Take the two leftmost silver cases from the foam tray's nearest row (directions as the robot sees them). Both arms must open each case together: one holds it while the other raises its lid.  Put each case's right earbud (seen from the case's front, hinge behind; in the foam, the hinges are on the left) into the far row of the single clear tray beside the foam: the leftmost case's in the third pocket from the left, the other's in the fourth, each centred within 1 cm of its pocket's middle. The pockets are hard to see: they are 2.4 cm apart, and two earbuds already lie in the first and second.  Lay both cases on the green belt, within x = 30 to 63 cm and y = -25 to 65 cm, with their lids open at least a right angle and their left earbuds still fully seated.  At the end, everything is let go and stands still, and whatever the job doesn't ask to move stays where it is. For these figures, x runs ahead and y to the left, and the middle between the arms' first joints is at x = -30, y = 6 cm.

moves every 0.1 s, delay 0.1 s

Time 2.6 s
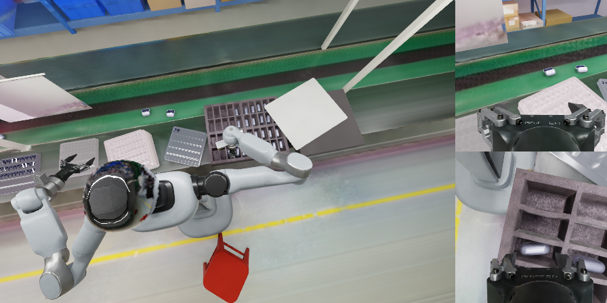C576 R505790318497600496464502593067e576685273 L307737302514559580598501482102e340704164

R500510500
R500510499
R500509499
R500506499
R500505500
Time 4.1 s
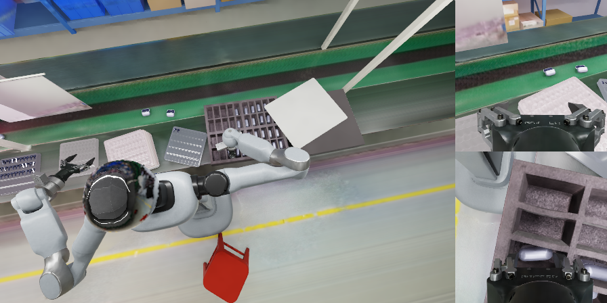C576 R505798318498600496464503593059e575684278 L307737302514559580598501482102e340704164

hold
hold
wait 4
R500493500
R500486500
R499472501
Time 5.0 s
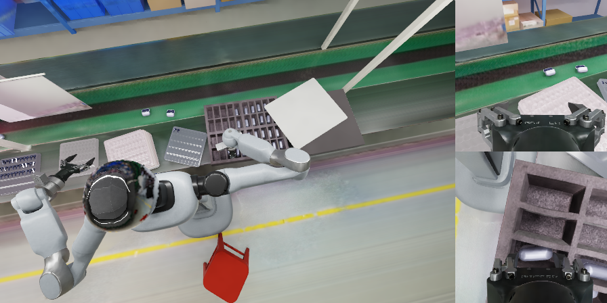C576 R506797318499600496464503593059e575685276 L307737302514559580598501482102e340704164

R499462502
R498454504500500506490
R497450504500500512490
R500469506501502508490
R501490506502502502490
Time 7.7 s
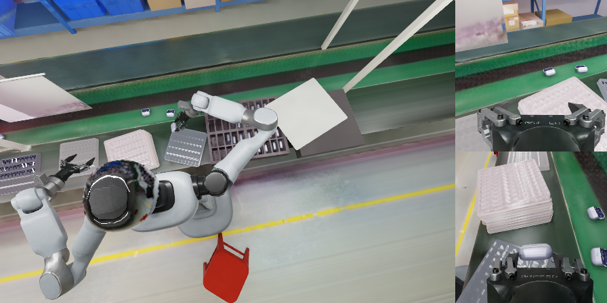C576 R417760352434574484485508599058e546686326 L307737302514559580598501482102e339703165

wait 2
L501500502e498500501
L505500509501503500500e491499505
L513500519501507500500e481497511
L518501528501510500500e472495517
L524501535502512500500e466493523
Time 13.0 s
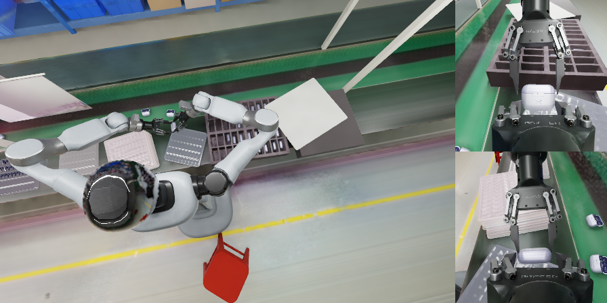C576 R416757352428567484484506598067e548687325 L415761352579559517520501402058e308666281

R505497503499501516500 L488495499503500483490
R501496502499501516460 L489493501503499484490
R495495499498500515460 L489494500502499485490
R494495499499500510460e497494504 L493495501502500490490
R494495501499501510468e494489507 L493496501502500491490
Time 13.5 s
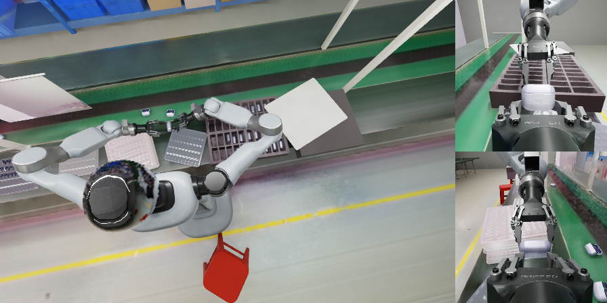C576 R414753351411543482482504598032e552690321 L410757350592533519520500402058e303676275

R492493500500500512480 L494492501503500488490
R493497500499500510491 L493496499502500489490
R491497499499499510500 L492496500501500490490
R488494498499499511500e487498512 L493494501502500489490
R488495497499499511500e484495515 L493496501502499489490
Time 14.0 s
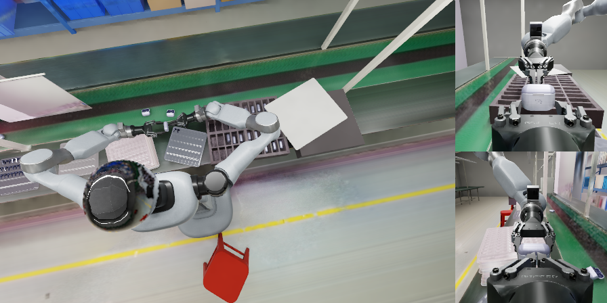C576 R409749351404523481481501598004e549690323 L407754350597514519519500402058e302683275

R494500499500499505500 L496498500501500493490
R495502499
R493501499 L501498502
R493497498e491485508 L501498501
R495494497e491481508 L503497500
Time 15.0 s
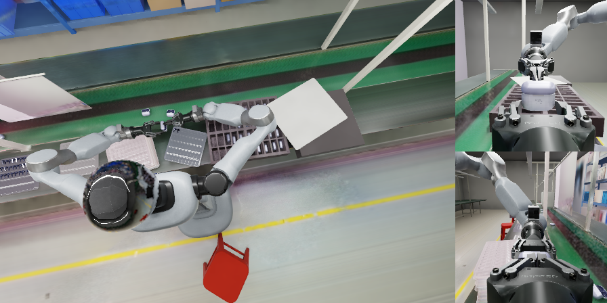C576 R404744350403516480480500598003e543683329 L405753350598505519519500402058e303687276

R492499498e492492506
R493500498e492491506
R499501500500500499524
R504501503500500500524
R506501504500500500518
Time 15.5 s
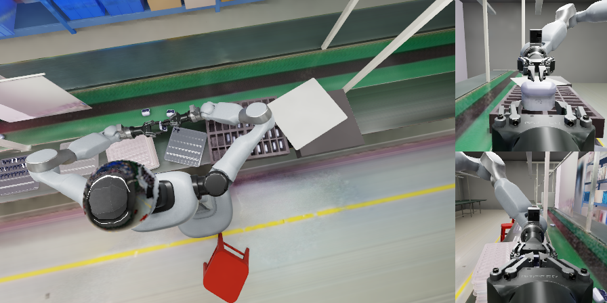C576 R401742349403516480480500598016e541681331 L406753350598505519519500402058e303686276

R506501506500501500505
R506501505
R506501504
R505501504
R505502505
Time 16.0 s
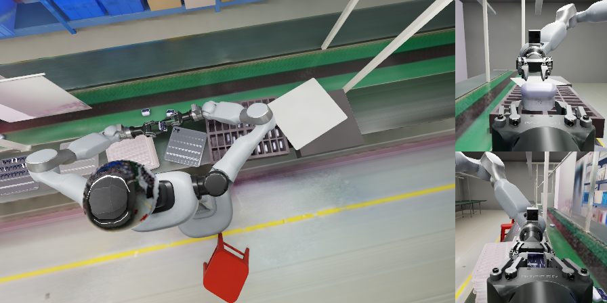C576 R403742351403515481480500598027e542681330 L406753350598505519519500402058e303686276

R505503505
R505503505
R504504504
R504504505
R504504505
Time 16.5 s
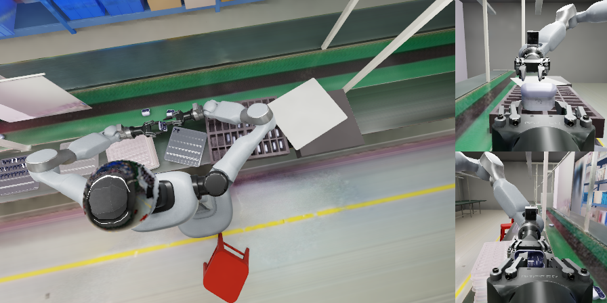C576 R405743353403515481480500598027e542681330 L406753350598505519519500402058e303686276

R504503504
R503502502
R502502501
R502502501
R501502501
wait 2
R500505500
R500508499
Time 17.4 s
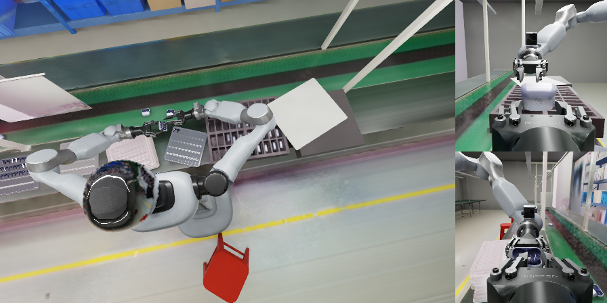C576 R406744354403515481481500598027e542682330 L406753350598505519519500402058e303686276

R499507499
R497505499
R495504500
R496504499
R495504499
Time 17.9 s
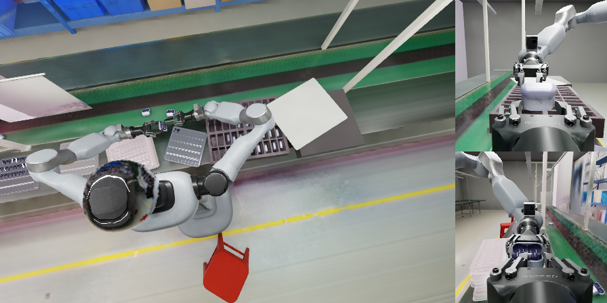C576 R405747354403515481481500598027e541683331 L406753350598505519519500402058e303686276

R495504499
R495504499
R497502500500501500487
R498501500500501500487
R499500500500500500490e497497502
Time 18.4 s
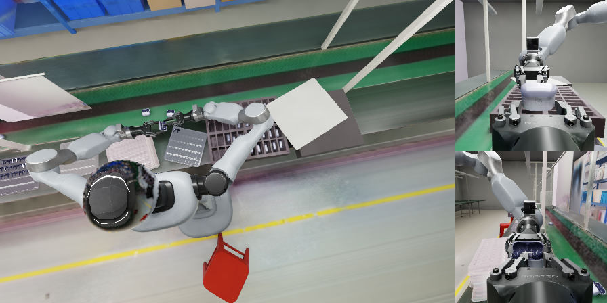C576 R403748353403515481481500598023e539683332 L405753350598505519520500402058e303686276

R499500500500500500492
R499500500500500500492
R500500500500500500492
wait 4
R500497500
R500495500
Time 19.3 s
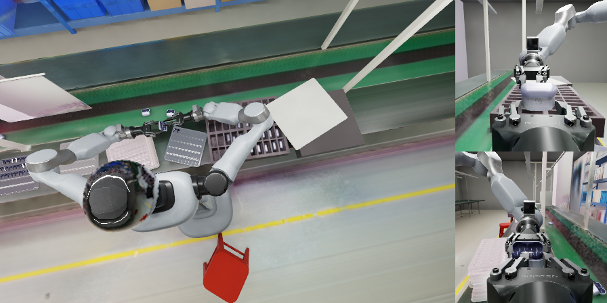C576 R403748353403515481481500598023e539683332 L405753350598505519519500402058e303686275

R500491501
R501488501
R501485501
R501484501
R502483501
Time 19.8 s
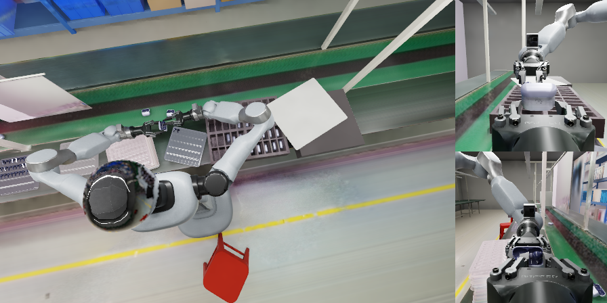C576 R404744353403516481481500598023e540680331 L406753350598505519519500402058e303686276

R502482501
R505484502495506497490
R509487502489511494490
R511492500487512494490
R510496500487512494490
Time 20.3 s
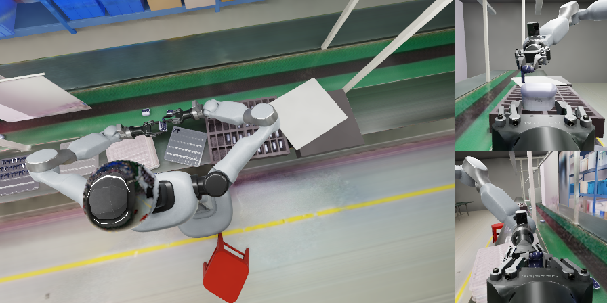C576 R406738355402520490492511599023e546676326 L406753350598505519519500402058e303686276

R510503501488512493490
R509507502488512493490
R509510503487512493490
R509511503487512493490
R510512504488512494490
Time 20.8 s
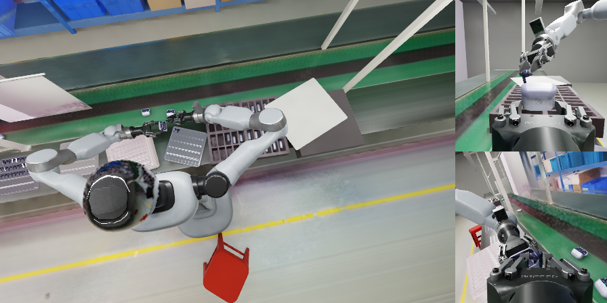C576 R411741357406532506518534592023e553673319 L406753350598505519519500402058e303686276

R509512503488512494490
R509514503487512493490
R507513503488512493490
R507514504488512493490
R506515502488512493490
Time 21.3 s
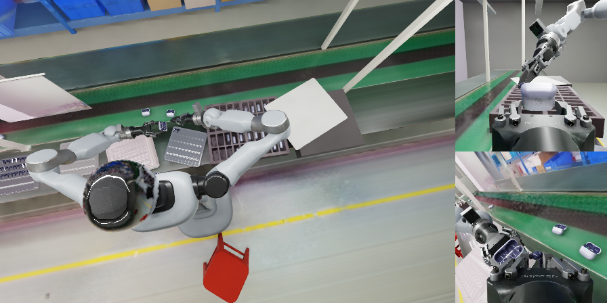C576 R415749360414547519543550575023e554672317 L406753350598505519519500402058e303686276

R503517503488512493490
R501519501488512493490
R499522502488512493490
R498524501487511494490
R497526502487511493490
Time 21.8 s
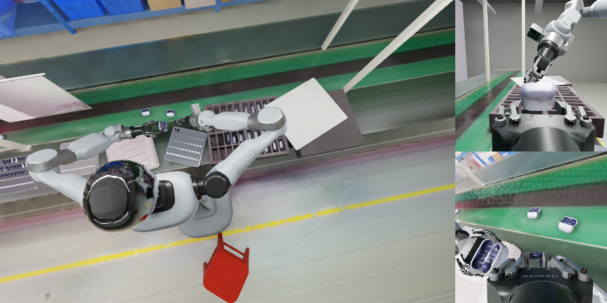C576 R417760362426563525565557549023e550671321 L406753350598505519519500402058e303686276

R498527504488512493490
R496526504488512493490e481510518
R497528504488512493490e481514517
R496527504488512493490
R497529503488512493490
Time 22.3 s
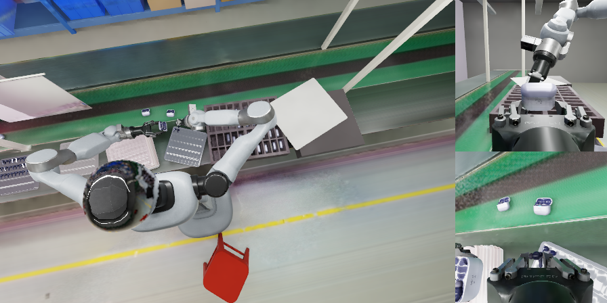C576 R417774363441578523581555519023e541675330 L406753350598505519519500402058e303686276

R497528503489512494490e482522513
R498525502491510495490e487526509
R497521501492508496490
R496516501494506497490
R497512502495505498490e494517503
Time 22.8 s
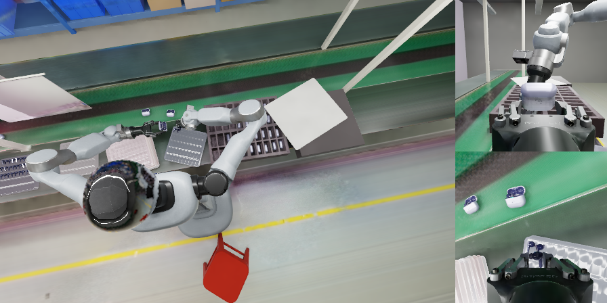C576 R416787364454587518588548494023e532683336 L406753350598505519519500402058e303686276

R499510501496504498490e498519501
R499509501497504499490
R498507501498503499490
R499506500498502499490
R499505501498502499490e499513500
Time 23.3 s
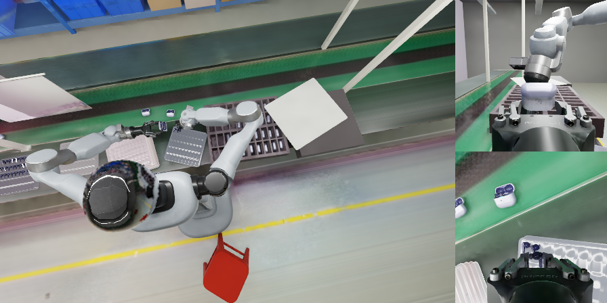C576 R416792364458589515589544486023e530688337 L406753350598505519519500402058e303686276

R499506501497503499490
R498505501498503499490
R499503500
hold
hold
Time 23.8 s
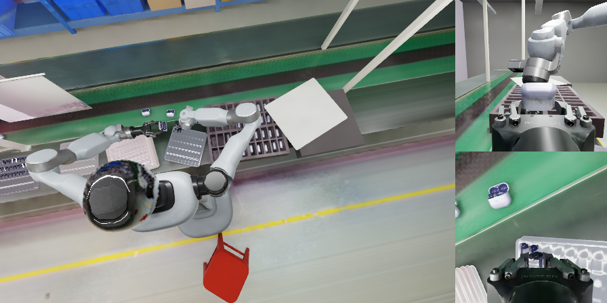C576 R416794364460591514589542482023e529693337 L406753350598505519519500402058e303686276

hold
R501506501
R502511501
R503513501
R502509500
R501507500
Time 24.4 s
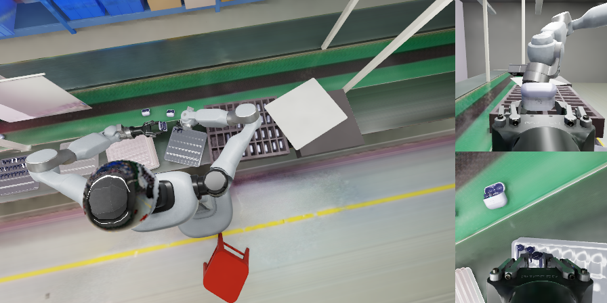C576 R417798364460591514589542481023e529694337 L406753350598505519519500402058e303686276

R500506500
R500507500
R500505500
R500506500
R500506500
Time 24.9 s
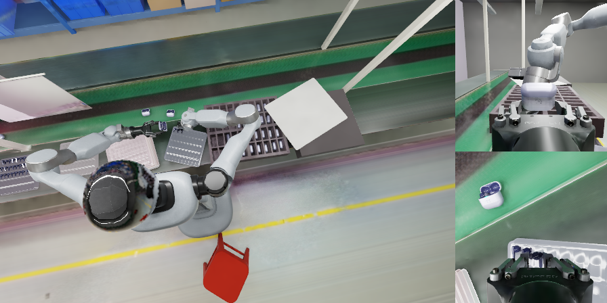C576 R417801364460591514589542481023e529695337 L406753350598505519519500402058e303686276

R500506499
R500504500499500500514
R500502500499500500508
R500501500500501500505
hold
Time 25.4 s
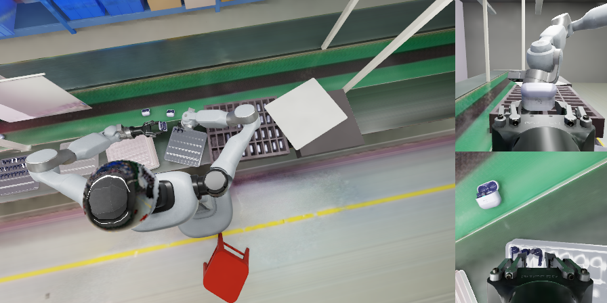C576 R417802364460591514589542481030e528696337 L406753350598505519519500402058e303686276

hold
hold
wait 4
R504490498
R509480497
R513476500506495504500
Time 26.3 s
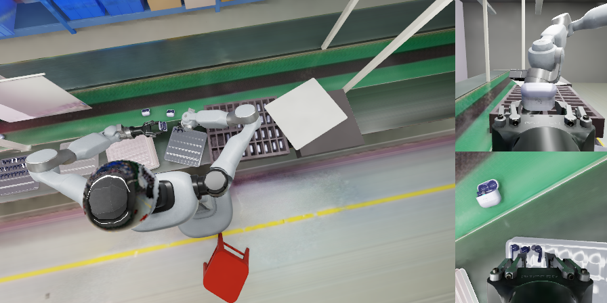C576 R418800363460591514589542481030e530695336 L406753350598505519519500402058e303686276

R514477501511490507500
R517481496511489507500
R514481496512489507500e527480482
R510481496512489507538e522478485
R508482496512488507538
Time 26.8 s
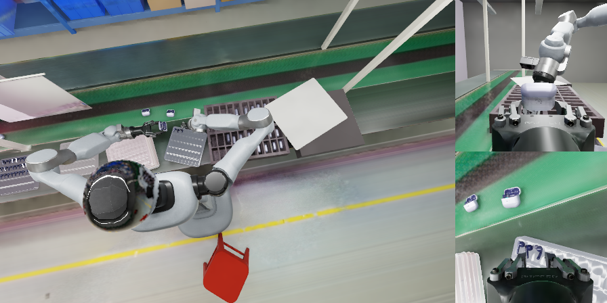C576 R423789363446581522584554506035e543688328 L406753350598505519519500402058e303686276

R505482496512489507528
R503483496512490507510e514487487
R500482494512489508500e511486490
R501482496512488507500
R502483496512489507500
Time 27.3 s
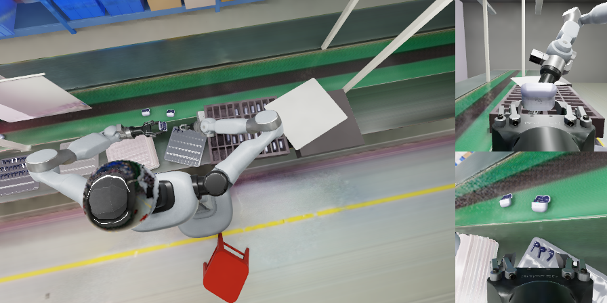C576 R424780360431567526571559537068e551682322 L406753350598505519519500402058e303686276

R501482497512490507500
R501483496512490507500
R500482497512489507500e506494493
R501483497512489507500e505493494
R502483499513489507500
